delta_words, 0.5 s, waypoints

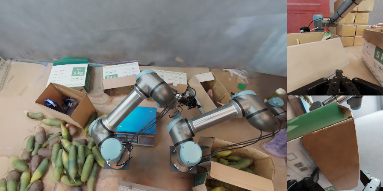R 668 1058 612, -90 -4 43, 18 -94 29, 88. L 427 1068 535, 89 31 -33, -35 -1 -94, 0. Camera 1272, -1 86 51, 100 1 0

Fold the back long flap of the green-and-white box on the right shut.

R right 7 up 13 away 2 tipaway 0 L down 1 tipaway 0 close 1
